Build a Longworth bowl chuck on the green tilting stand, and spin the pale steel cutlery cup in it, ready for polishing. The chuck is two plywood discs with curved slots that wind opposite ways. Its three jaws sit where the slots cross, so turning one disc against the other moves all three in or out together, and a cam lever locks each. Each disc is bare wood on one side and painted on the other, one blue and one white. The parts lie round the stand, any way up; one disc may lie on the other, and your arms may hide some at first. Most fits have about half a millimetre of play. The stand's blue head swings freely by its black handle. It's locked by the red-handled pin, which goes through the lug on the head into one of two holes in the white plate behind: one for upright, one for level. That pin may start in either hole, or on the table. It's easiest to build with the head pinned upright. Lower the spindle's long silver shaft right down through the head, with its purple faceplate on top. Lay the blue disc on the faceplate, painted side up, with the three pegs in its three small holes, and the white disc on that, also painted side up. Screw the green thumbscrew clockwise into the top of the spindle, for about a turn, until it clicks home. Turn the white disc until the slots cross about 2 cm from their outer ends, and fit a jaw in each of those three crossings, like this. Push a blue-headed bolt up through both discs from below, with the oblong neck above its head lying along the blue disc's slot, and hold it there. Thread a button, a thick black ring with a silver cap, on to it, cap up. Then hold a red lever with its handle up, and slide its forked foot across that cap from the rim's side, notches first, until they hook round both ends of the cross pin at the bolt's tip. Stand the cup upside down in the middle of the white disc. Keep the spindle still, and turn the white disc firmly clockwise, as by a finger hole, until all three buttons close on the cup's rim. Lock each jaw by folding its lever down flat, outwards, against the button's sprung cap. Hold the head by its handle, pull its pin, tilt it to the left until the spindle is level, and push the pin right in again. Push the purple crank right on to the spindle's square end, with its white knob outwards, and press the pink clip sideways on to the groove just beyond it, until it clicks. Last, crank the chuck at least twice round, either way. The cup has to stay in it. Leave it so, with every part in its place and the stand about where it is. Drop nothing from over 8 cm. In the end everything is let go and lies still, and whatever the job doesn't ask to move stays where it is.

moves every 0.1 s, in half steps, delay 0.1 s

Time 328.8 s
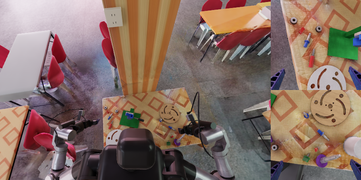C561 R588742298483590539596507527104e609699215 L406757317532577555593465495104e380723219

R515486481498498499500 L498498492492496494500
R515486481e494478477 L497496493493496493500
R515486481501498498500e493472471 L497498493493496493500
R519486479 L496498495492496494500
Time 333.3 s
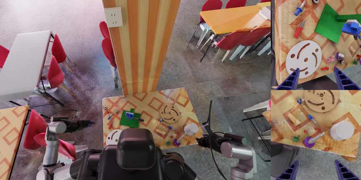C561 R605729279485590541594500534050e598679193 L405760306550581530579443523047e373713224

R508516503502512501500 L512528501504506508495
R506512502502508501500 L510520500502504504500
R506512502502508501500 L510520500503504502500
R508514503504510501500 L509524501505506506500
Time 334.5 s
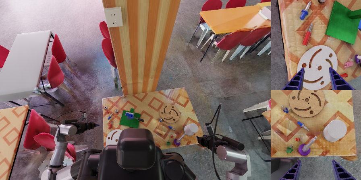C561 R611737281494587549599499513049e594683189 L410775307541585533588454509042e377719222

R507518500504510501500 L512526501505506506500
R507518500504510501500 L512528501505506506500
R509518501502512501500 L513528499505506506500
R506514502502508501500 L510518500502504504500
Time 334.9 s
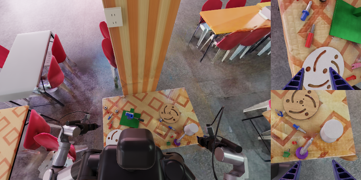C561 R613741282498585552600499505049e592685187 L411781307538586535591458504042e378721221

R504514501503508499500 L510518500502504504500
R507518500503510499500 L509524501505506506500
R507520500503510499500 L512526501505506506500
R507520500504510501500 L512526501505506506500
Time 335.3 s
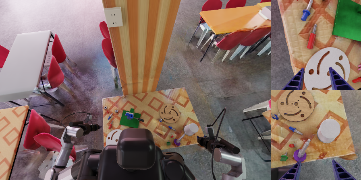C561 R615744282502584554600498498049e591687186 L413786307536586536593462500042e379723220

R506520499504510501500e492522494 L513526502505506506500
R507522500503510499500 L513528499505506506500
R503516502502508501500 L510518500505506503500
R503516499502508501500 L510518500504504505500
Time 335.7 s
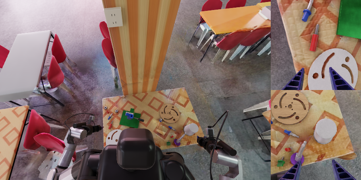C561 R617747282506583556600498491049e589690184 L415791307534587537594466494042e381725220

R508520498503510499500 L509524501505504506500
R507524497504510501500 L514526500504506505500
R507524497506510499500 L512526501505506506500
R507524497503510499500 L512526504505506506500
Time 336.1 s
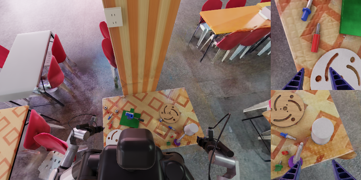C561 R619752281512581557599497484049e587692183 L416796308530587539595472490042e383727219

R506522499503510499500 L512528501504506505500
R504516501503508499500 L509520501504504505500
R501520498504506501500 L507520500504504505500
R504526498506508499500 L510522502504506505500
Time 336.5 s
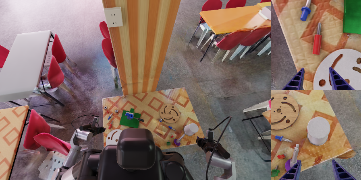C561 R621755281516579559597497478049e585695182 L418801308528587541596476485042e385730218

R505530496503510499500 L512526501505506506500
R504528498504510501500 L510526502505506506500
R505528496506510499500 L511528498504506505500
R503528495506510499500 L509528501505506506500
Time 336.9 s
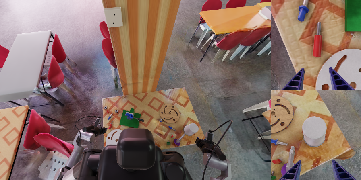C561 R623761280522577560595496470049e582700181 L419806308525587542596481480042e387732218

R500520500503506499500 L509520501504504505500
R498522499503506499500 L510518500502502504500
R499526497504506501500 L509522501505504503500
R499530494504508501500 L510526502507506505500
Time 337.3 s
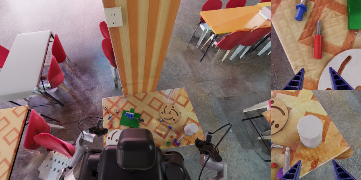C561 R623766279525576561594497465049e578704180 L421811308524587544596486477042e390734217

R502530494504508498500 L507526500504504508500
R498530496504506501500 L511526498504504505500
R501528496504506501500 L512524501504506505500
R502528494506506499500 L509524501504506505500
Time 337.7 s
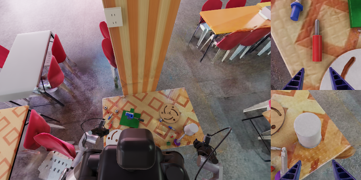C561 R624771278529573561592497460049e573709179 L422816308521586546596492473042e393736217

R496528495506506499500 L508512503
R493530495 L503504499
R492530497504502501500
R493530495504502501500
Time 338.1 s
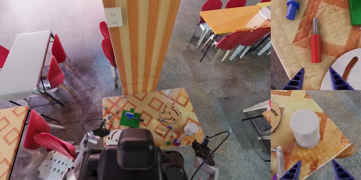C561 R624777277532571563591497458049e568713179 L423818308521586546596492471042e394737217

R495530494504504501500
R493528495504504501500
R493528495504504501500
R491528496504500501500
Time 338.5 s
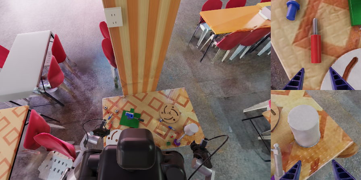C561 R623783275534569564589498455049e564716179 L423818308521586547596492471042e394737217

R486528495506500502500e497490493
R486528493505500503500e500484493
R484530491503498502500
R485528494503500502500
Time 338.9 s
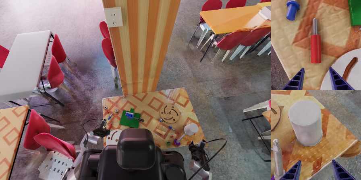C561 R621788274533566568590501456049e562715178 L423818308521586547596492471042e394737217

R485530494505500503500
R486528495506500502500e509488497
R484528491505498503500e518480495
R478526492504496505500
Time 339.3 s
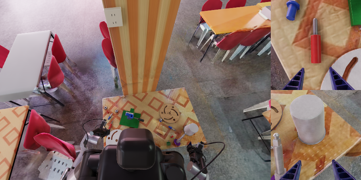C561 R618793274531563571590504457049e563713178 L423818308521586547596492471042e394737217

R480526494504496505500
R479526495504496505500
R478526492504496505500
R476526493504496505500
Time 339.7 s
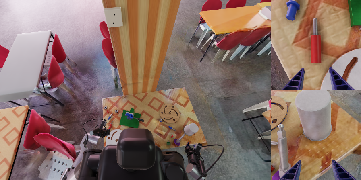C561 R615797273528561574591509459049e570709178 L423818308521586547596492471042e394737217

R477526491502496504500
R476524493503496507500
R474524492504494508500
R471524490504494508500
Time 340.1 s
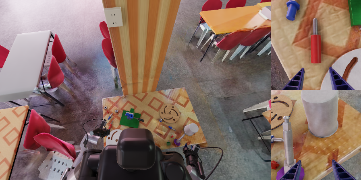C561 R611801272524559577591513462049e581703181 L423818308521586547596492471042e394737217

R470524491503492507500e531496522
R472522495503494507500
R478518497504496505500
R478516497504496505500
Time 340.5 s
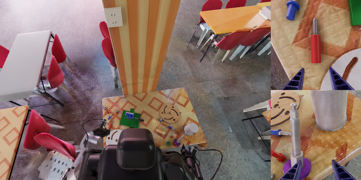C561 R606805271518557580592518466049e588701186 L423818308521586547596492471042e394737217

R482514497504496505500
R482510497504496505500
R482510497502496504500
R482510497501496506500
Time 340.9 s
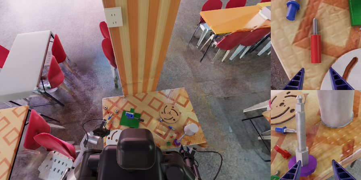C561 R603807270515556582592522468049e591702188 L423818308521586547596492471042e394737217

R484508499503496507500
R486508500502496504500
R487508498501496503500
R488506499502496504500
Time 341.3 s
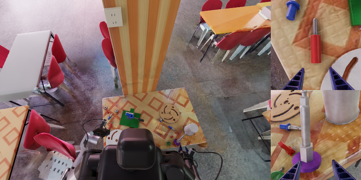C561 R600808270511555583592525471049e592703190 L423818308521586547596492471042e394737217

R488506499
R488506499501498503500
R488504499
R491504499502498504500
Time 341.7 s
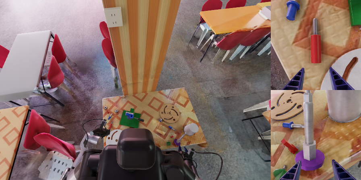C561 R599809270509554583592527472049e593704191 L423818308521586547596492471042e394737217

R490504500
R491506499
R488504499502498501500
R488504499503496502500
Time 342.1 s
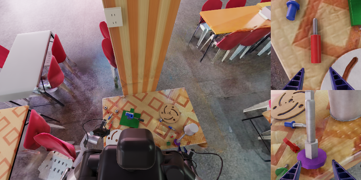C561 R598810269508553584592528474049e593705192 L423818308521586547596492471042e394737217

R491506499
R491506499501498503500
R490504500
R490504500501498503500
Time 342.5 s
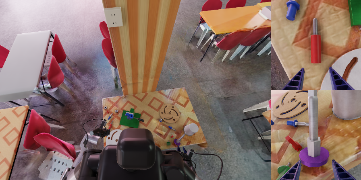C561 R596810269506552585592530475049e593706192 L423818308521586547596492471042e394737217

R493502500
R496502499
hold
hold
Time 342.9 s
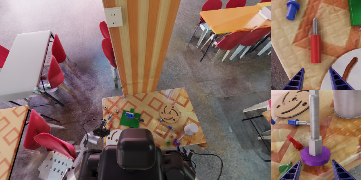C561 R596811269505552585592531475049e593706193 L423818308521586547596492471042e394737216

hold
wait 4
R500506510506502499500 L500504500508498498500
R499514519512506496500 L500506500517498497500
R497518522515506496500 L498512496518498495500
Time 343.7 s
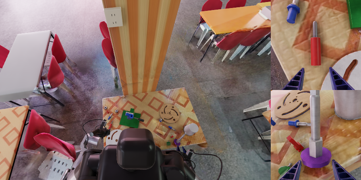C561 R595812272508547588592531475049e591711193 L424818309522581554596494471042e395737213

R497518518512504496500 L498510496515498496500
R502516518509504497500 L499512494513498495500
R501516523508504498500 L501510496517498493500
R502516526508504498500 L497512493519498494500
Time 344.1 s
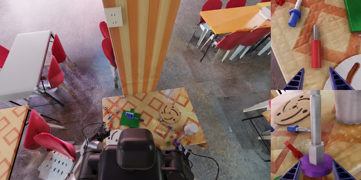C561 R595815276511541591592531475049e588718194 L424819309524573564596493471042e396736209

R501514520507504497500 L497512493515498496500
R501512520 L497514493512498496500
R503510524 L498512496516498494500
R503510527 L497512493518498495500
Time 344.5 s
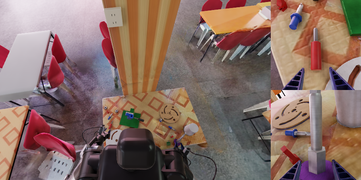C561 R595818280512538592592531475049e586723197 L424821309526563573596493472042e395734208

R506510523 L499512494515500496500
R504506515 L502516501521500495500
R504504508 L501520506527498492500
R503504502500502500460 L504524508515500496500
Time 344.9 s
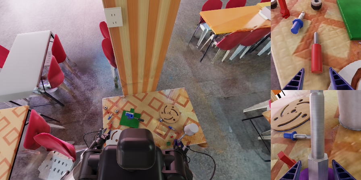C561 R596819284512538592592531475049e586725199 L424823310528547584596493473042e393734212

R503502502500500500460 L504524515
R502500501500500500466 L508512527
R502500501500500500474 L508514523
R500488500500500500474 L504510515
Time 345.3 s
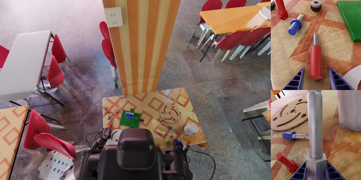C561 R596819284512538592592531475027e586724199 L426826314528546584596494472042e393737217

R500476500500500500474 L501504506
R504468501
R503468502 L501502503
R503468502
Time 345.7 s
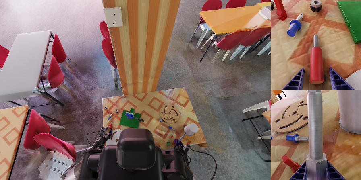C561 R596814284512538592592531475027e587721196 L426827315528546584596494471042e394738219

R503470502
R503474502 L502502501
R502482501
R502492501 L499502502501500498460
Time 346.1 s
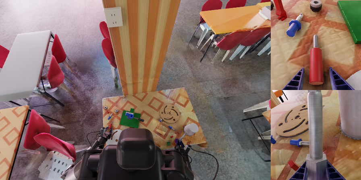C561 R596810284512538592592531475027e588717194 L426827315528546584596493472034e394738219

R503496502 L499502502501500498460
R503498502 L497500501500500500474
R503498502 L497500501499500502480
R503498502 L497500501499500502480
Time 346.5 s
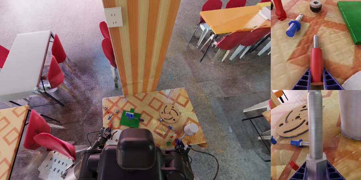C561 R596810283512538592592531475027e588717194 L426827315528546584596493471021e394739219

R503496502 L497500501500500500480
R503496502 L498492499
L498486499
L497480501
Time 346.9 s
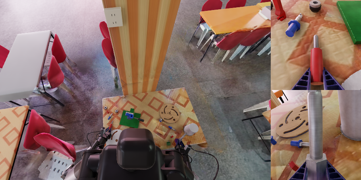C561 R596810284512538592592531475027e588717194 L426826315529546584596493471021e394738219

L498482503
L498484503
L496484502
L496486502
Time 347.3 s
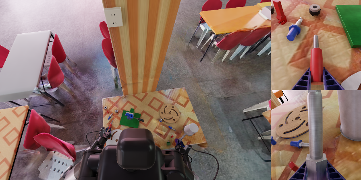C561 R596809284512538592592531475027e588717194 L426823315529546584596493471021e393737216

L496488502
L496488502
L496490502
L498490503
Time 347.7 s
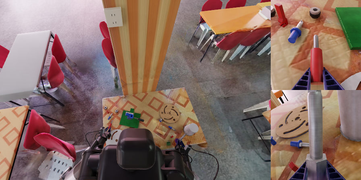C561 R596809284512538592592531475027e588717194 L426821315529546584596493471021e393736215

L499490502
L497490501
L497490501
L496490502
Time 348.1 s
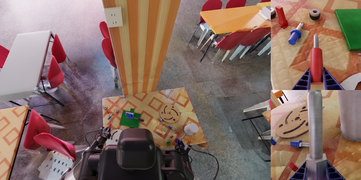C561 R596809284512538592592531475027e588717194 L426820315529546584596493471021e393735214

L498490503
L498490503
L498490503
L497490501
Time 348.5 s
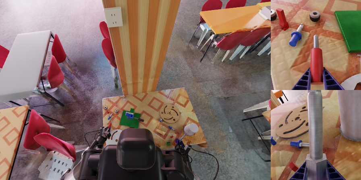C561 R596809284512538592592531475027e588717194 L426818315529546584596493471021e392735213

L497492501
L496496502
L498498503
hold
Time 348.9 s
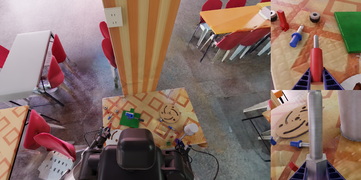C561 R596809284512538592592531475027e588717194 L426817315528546584596493471021e393734212

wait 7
L529476496495498487490
L562454492489496473490
L578444493491496467490
L575448494491496467490
L571450493490496469490
